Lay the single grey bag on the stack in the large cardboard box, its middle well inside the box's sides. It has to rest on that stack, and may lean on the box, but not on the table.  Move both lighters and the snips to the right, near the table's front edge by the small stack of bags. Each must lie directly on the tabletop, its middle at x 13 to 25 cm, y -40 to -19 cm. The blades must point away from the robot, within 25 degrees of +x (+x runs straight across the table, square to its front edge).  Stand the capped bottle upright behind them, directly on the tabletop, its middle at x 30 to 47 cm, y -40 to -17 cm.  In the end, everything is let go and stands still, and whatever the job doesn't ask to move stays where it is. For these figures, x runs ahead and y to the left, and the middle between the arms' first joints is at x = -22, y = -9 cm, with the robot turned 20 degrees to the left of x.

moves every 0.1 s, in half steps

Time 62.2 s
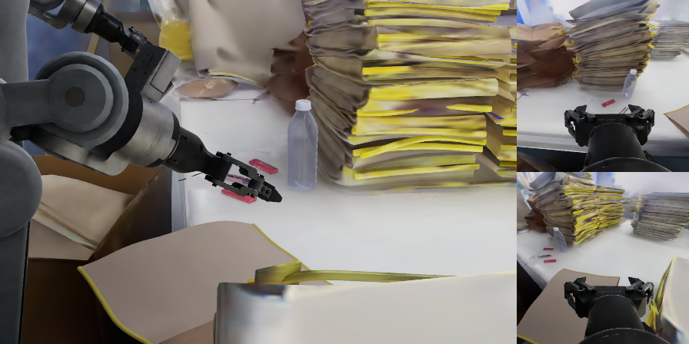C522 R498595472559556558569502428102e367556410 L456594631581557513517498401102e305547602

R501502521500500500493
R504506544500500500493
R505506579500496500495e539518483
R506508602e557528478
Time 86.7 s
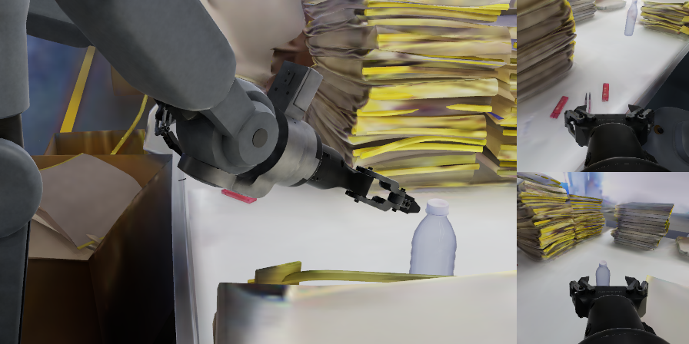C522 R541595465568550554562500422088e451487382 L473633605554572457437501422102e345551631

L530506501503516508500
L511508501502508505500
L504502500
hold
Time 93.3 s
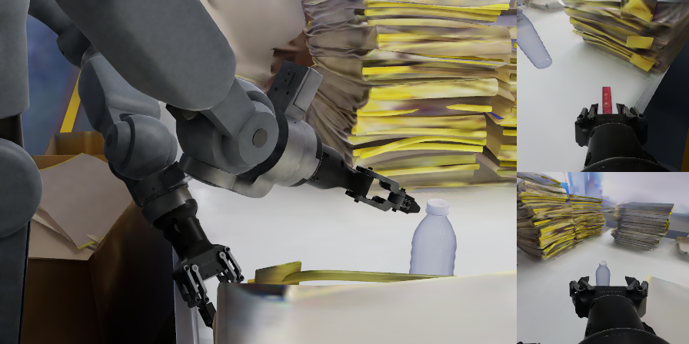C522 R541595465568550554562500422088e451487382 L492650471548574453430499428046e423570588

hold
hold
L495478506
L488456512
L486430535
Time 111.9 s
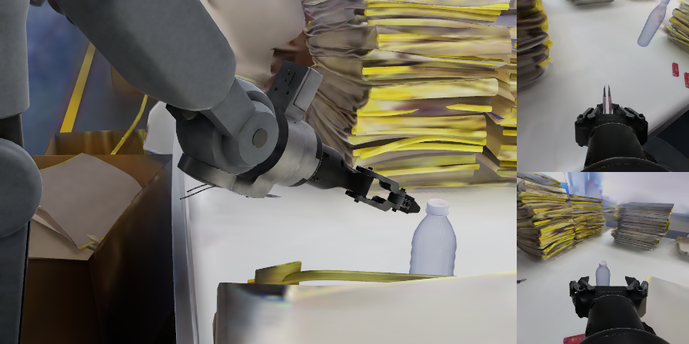C522 R541595465568550554562500422088e451487382 L495637564551580469464488408022e385547635

L517496364489488504490
L520496371490486502490e564548448
L519496368490486502490e568542443
L516500371492486503490
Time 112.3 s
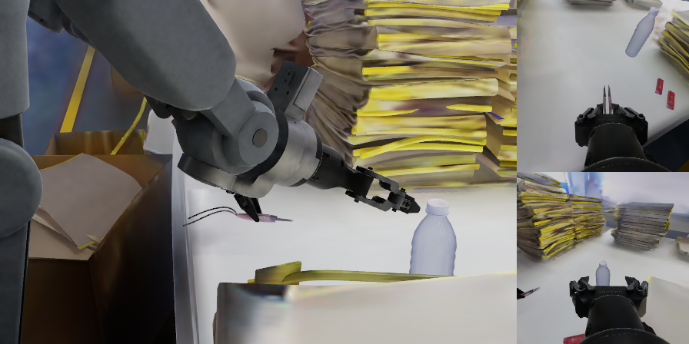C522 R541595465568550554562500422088e451487382 L499637536553579469474480405022e398558624

L518500372492486503490
L519500374489486504490
L522498376489484504490e555540411
L522502378492484503490e553536405
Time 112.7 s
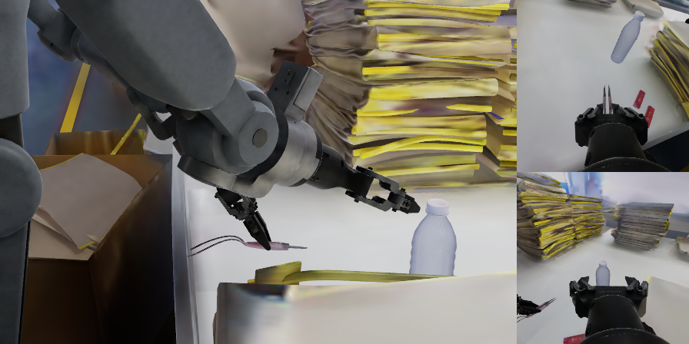C522 R541595465568550554562500422088e451487382 L504636506555578470487472405022e410570604

L516520395495488502490
L511538415494490504490
L507552452498492504490
L506550474
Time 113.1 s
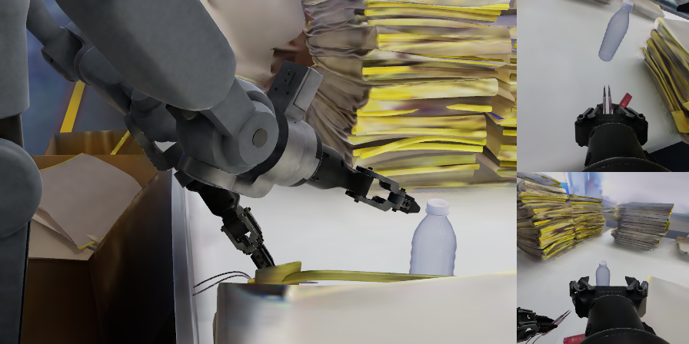C522 R541595465568550554562500422088e451487382 L506642490555578470492469405022e415575590

L502544492
L502534496
L499524497
L499518497
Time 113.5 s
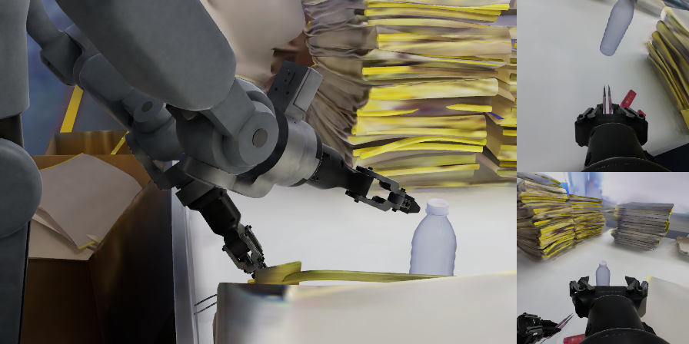C522 R541595465568550554562500422088e451487382 L506648489555578471493469405022e415576587

L499508497
hold
hold
hold
L500500500500500500515
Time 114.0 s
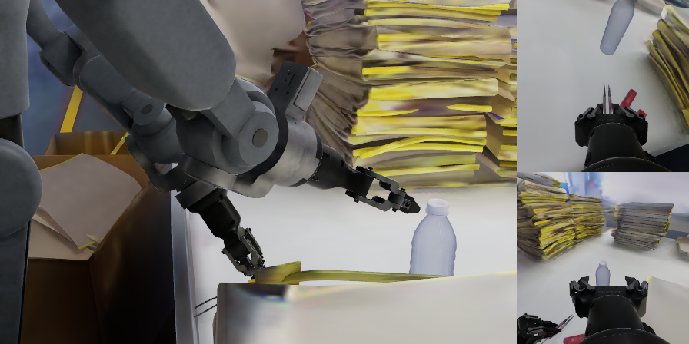C522 R541595465568550554562500422088e451487382 L506649489555578471493469405023e415576587

L500500500500500500515
L500500500500500500513
hold
hold
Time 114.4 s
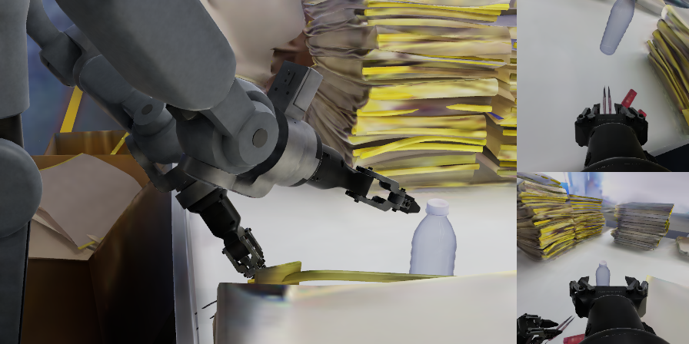C522 R541595465568550554562500422088e451487382 L506649489555578471493469405036e414576587

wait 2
L494478504
L488456508
L481422522502504496500
L477400536505508494500
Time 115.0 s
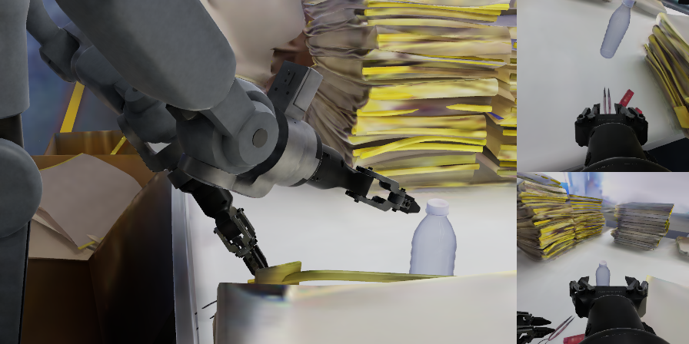C522 R541595465568550554562500422088e451487382 L503640493555578472492472404036e413574593

L474398565517516486500
L474404585524524481500
L476422590526526481500
L477430582526524481500
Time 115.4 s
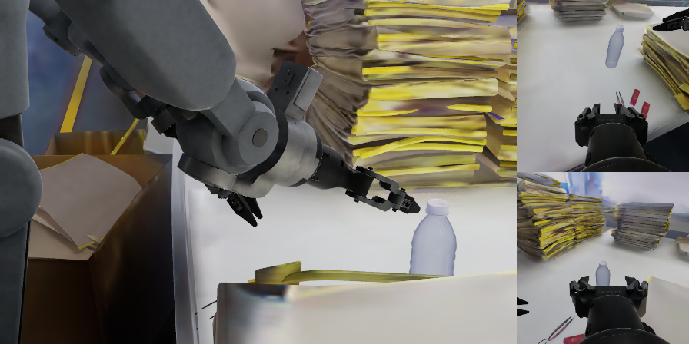C522 R541595465568550554562500422088e451487382 L498623511561576477475490404036e412565609

L481448560519518487500e509426570
L483464541513514491500e518428557
L493478519507508494500
L496494505
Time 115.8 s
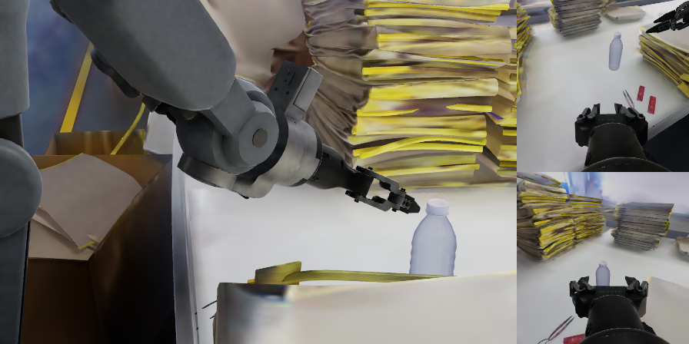C522 R541595465568550554562500422088e451487382 L496617518563574478467500406036e413555619

hold
hold
hold
hold
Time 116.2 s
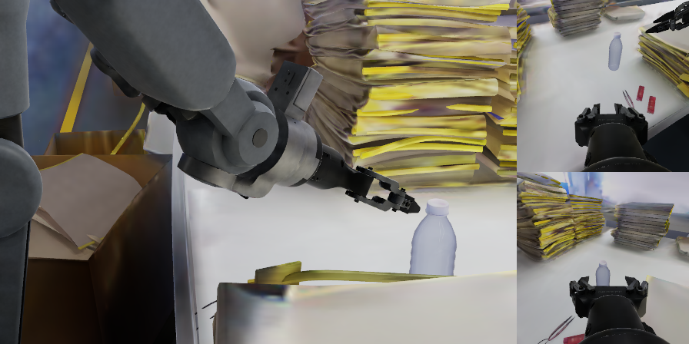C522 R541595465568550554562500422088e451487382 L496617518563574478467500406036e413555619

hold
hold
hold
hold
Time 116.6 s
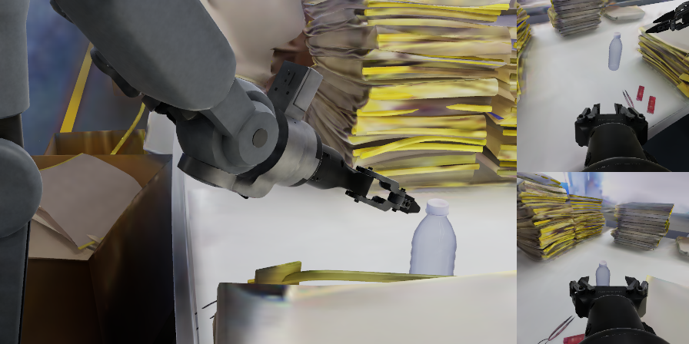C522 R541595465568550554562500422088e451487382 L496617518563574478467500406036e413555619

hold
hold
hold
hold
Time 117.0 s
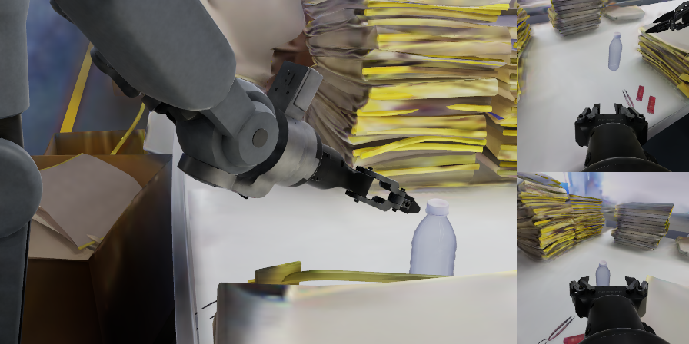C522 R541595465568550554562500422088e451487382 L496617518563574478467500406036e413555619

done
